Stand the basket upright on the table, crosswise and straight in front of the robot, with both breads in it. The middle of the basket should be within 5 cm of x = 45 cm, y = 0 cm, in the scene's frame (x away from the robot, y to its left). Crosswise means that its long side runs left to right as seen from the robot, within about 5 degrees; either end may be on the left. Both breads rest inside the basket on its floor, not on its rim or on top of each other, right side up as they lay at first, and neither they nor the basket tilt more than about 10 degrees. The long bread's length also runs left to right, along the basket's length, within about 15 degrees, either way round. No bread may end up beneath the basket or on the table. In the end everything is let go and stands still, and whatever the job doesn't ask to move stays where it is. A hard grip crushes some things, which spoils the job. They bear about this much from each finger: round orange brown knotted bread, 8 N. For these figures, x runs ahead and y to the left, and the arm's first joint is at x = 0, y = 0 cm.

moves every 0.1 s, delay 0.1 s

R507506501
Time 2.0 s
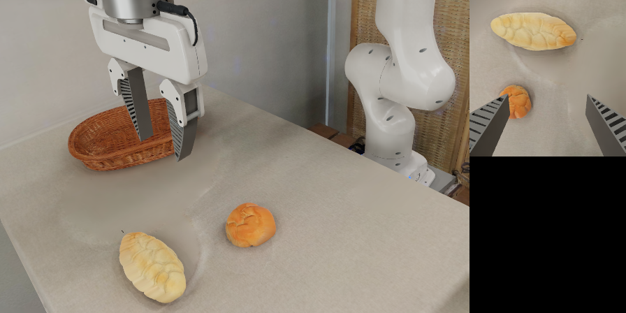C535 R457589388493600501426494567085e558528458

R514512502500499499500
R525520502
R529523502499499499500
R536529503499499498500
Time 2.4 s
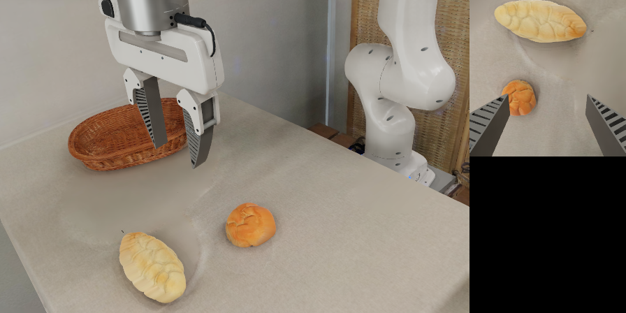C535 R462594389495600502425495566085e561527460

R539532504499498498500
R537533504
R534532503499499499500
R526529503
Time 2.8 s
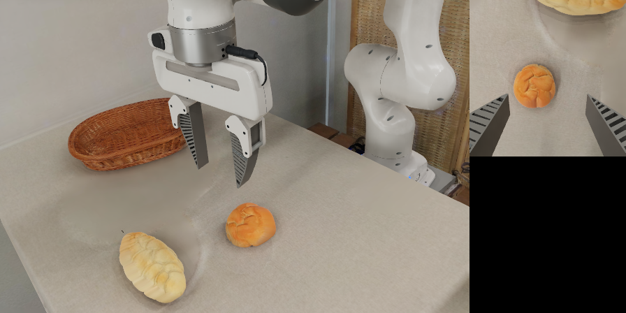C535 R480608391498600501423497564085e572525467

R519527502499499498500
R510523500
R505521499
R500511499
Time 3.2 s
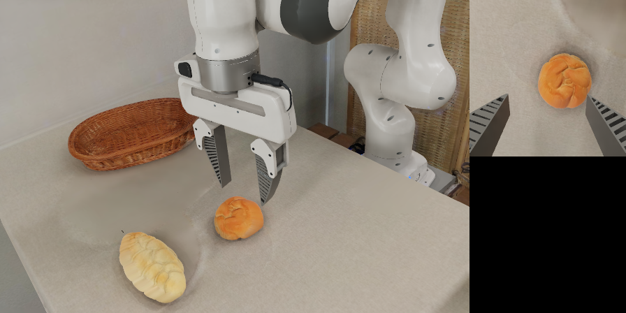C535 R486619391500600501423500563085e575525470

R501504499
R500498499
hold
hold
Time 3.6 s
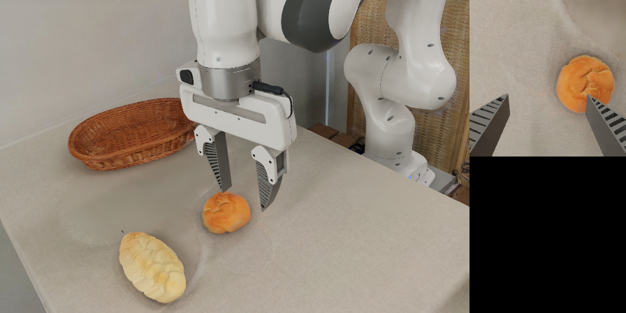C535 R486621391500600500423499563085e575525470

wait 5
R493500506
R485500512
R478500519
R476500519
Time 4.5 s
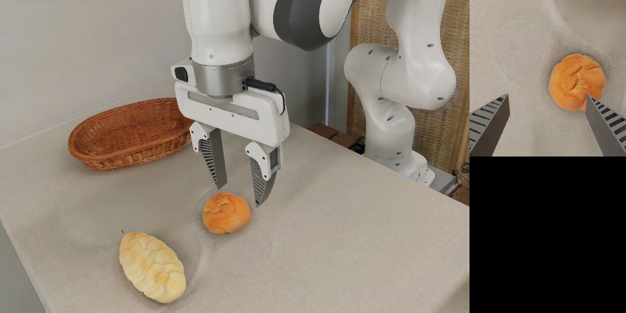C535 R483621395500600500423500564085e575525470

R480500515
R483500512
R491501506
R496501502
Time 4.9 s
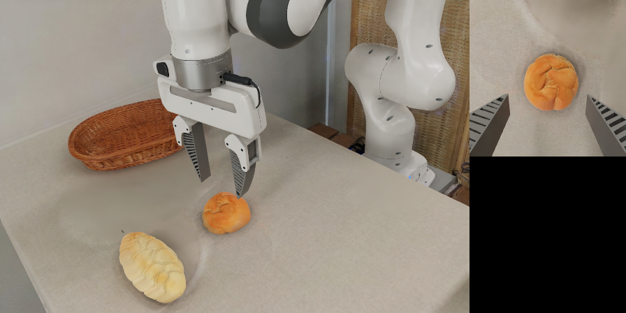C535 R476621401500600500423500564085e572525469

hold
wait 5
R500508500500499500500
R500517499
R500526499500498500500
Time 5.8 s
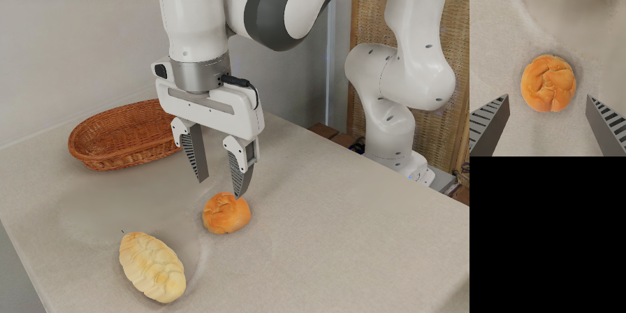C535 R475623401500600500422500563085e572525469

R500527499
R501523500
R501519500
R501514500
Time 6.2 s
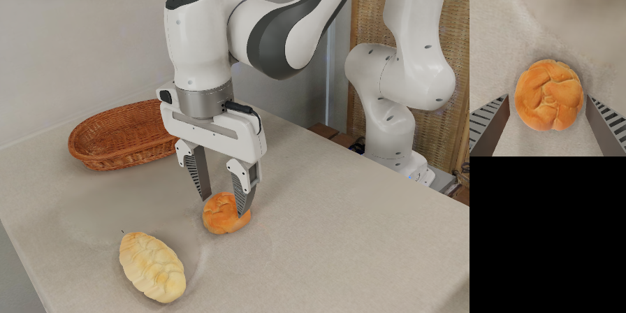C535 R475633401500600501421500562085e569526467

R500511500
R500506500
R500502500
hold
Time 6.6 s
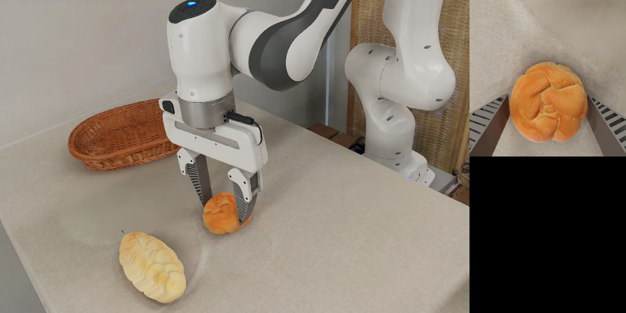C535 R475637401500600500421500562085e568526466

hold
R501500500500500500495
R501500500500500500495
R501500500500500500495
R501500500500500500495
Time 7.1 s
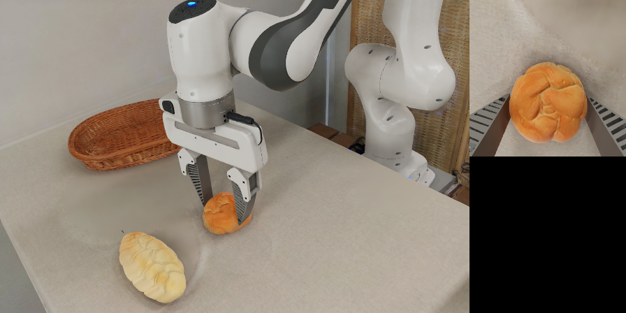C535 R475637401500600500421500562081e568526466

R501500500500500500495
R500500500500500500495
R500500500500500500495
R500500500500500500495
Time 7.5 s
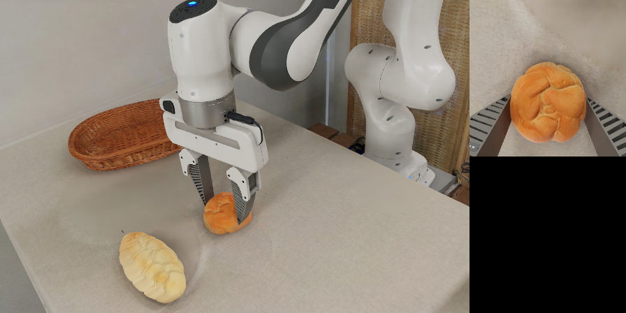C535 R475637401500600500421500562077e569526467

R500500500500500500495
R500500500500500500509
hold
hold
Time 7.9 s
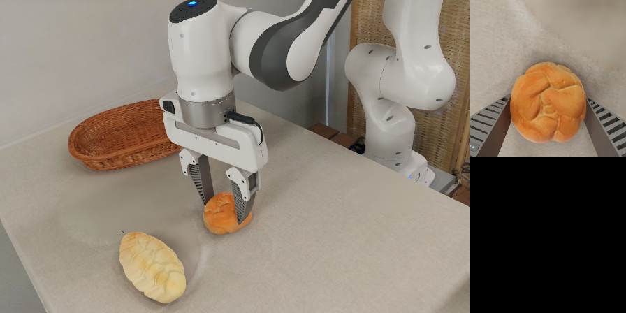C535 R475637401500600500421500562077e569526467

hold
R500490500
R500480500
R499465501
R499458502
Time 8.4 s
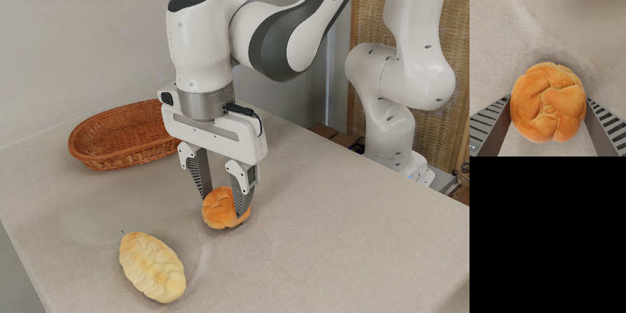C535 R475631400499600500421499562077e570525468

R490456510
R482458517
R473476524
R472492525
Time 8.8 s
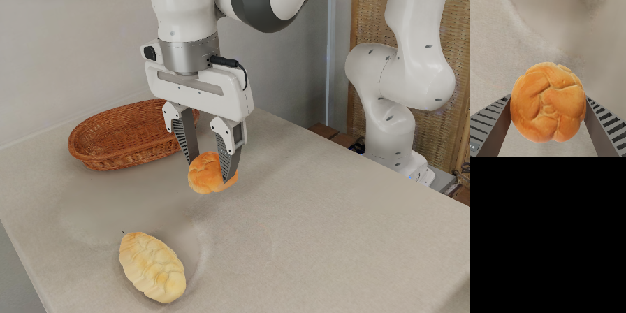C535 R470614406499600500421499562077e571525470

R483503514
R494500503
R502497496
R501499499
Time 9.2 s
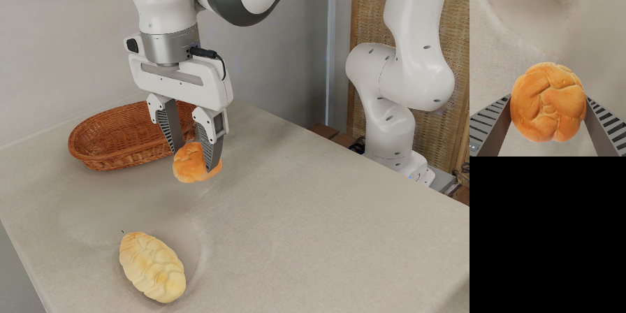C535 R464613411500600500421500562077e569526469

hold
hold
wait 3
R489499510
R478499520
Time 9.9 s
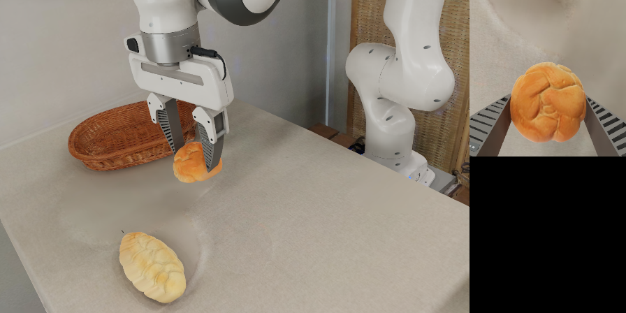C535 R463613411500600500421499562077e568526468

R464499533
R460499536
R454497541
R452497543
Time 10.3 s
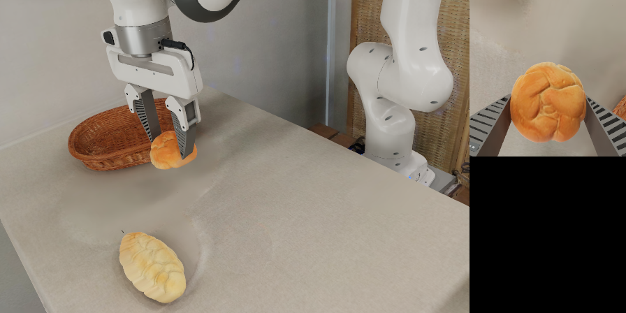C535 R449613425500600501421499562077e561527467

R451497544499501499500
R451498543
R451497542
R451496542
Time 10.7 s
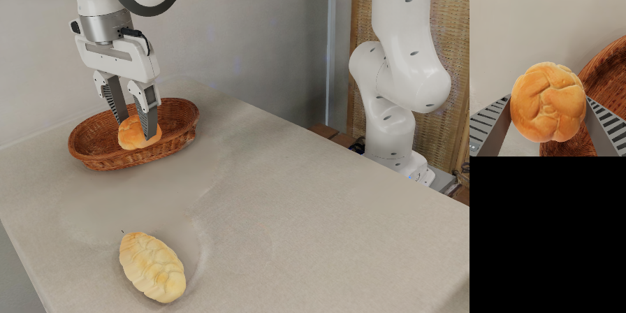C535 R428612444500600500422500563077e546530463

R456497538
R459498535
R466501528
R470503525
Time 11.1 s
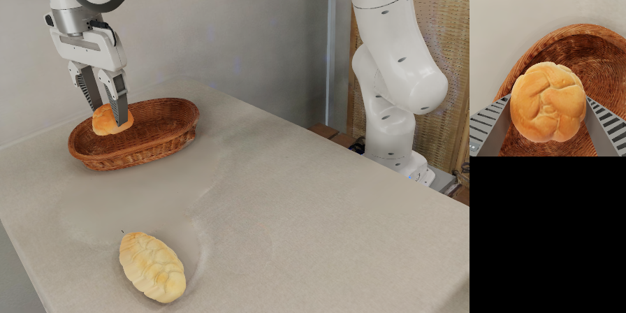C535 R409612460500600500422500562077e530538462

R481509516
R489514509
R497509501
R498502500
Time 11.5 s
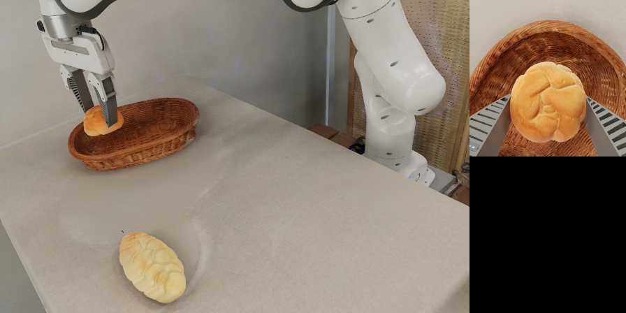C535 R402617467501600500422501562077e522544463

R500497499
hold
hold
hold
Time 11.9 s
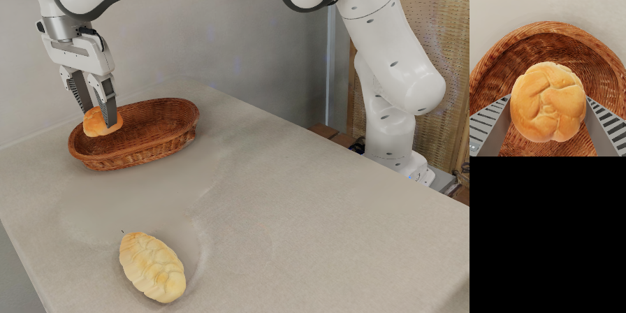C535 R402617467501600500422501562077e521544463

R500509500
R500519501
R499530502
R498531501
R499527500
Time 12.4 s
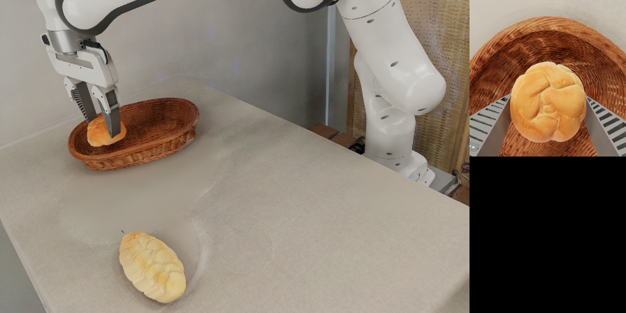C535 R402625467501600500422501562077e521544463

R499523499
R499516499
R499512500
R499506500
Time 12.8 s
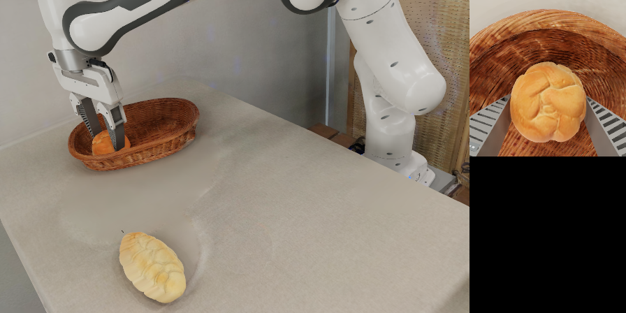C535 R402634467501600500422501562077e521545462

R500502500
hold
hold
R500500500500501501514
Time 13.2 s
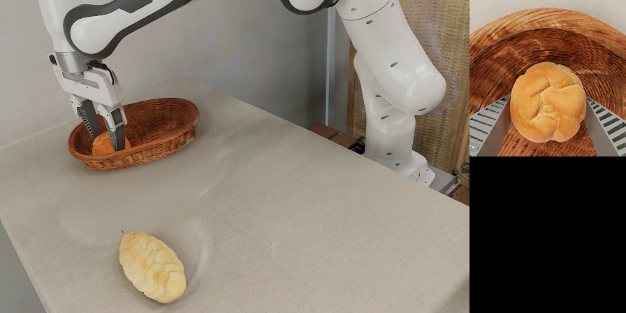C535 R402635467501600500422501562077e521545462

R500500500500501501509
R500501500500500500505
hold
hold
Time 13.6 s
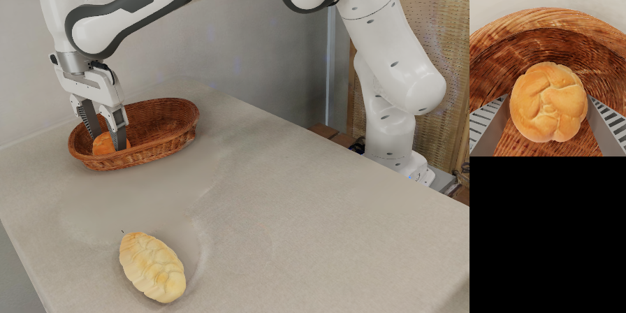C535 R402635467500600500422500563085e521544462

hold
R500489500
R500479500
R501464499
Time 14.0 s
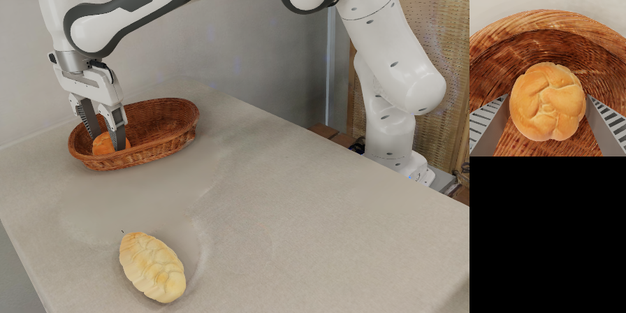C535 R402633467500600500422500563085e521544462

R502459498
R506457487501491500500
R511458477501483500500
R519473458500480499500
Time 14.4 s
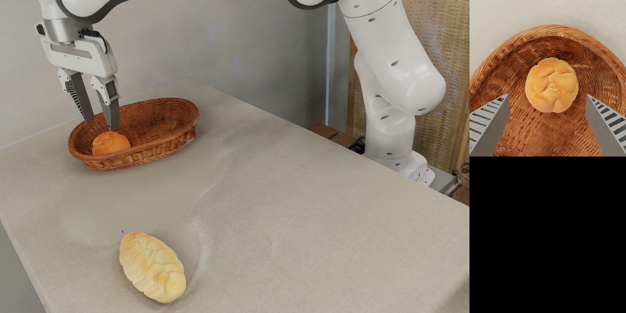C535 R403615463500600500417500555085e524542462

R524487448500479499500
R525501442501478500500
R525503442501478501500
R526502444500479501500
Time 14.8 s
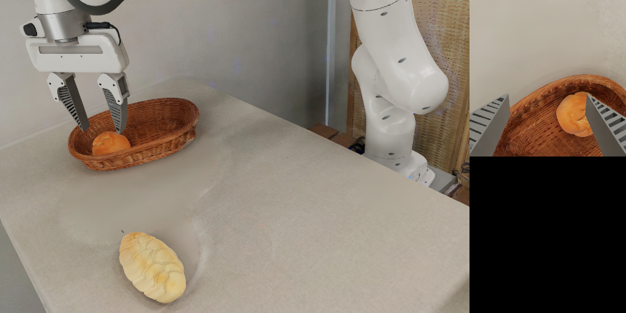C535 R413610440501600500403500525085e531538459

R525503446500479500500
R524504444500478500500
R524504443500478500500
R524503444500478501500
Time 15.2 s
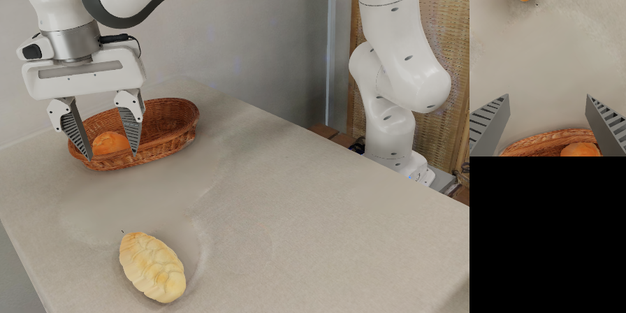C535 R424611416501600500400501492085e537535455

R525502445500478501500
R524502445500479500500
R523503445500479500500
R520503450500481500500
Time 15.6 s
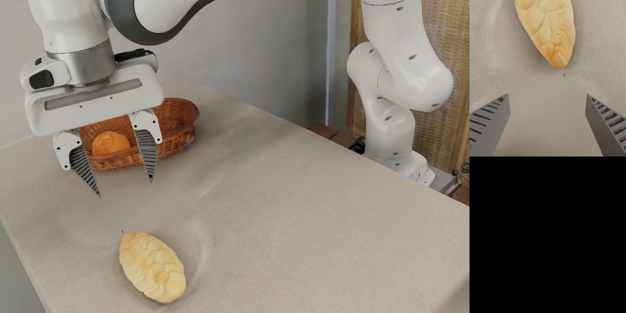C535 R434611394500600500407500463085e540535451

R518504455500483500500
R514508464500485500500
R512512469501487500500
R506517482501490500500
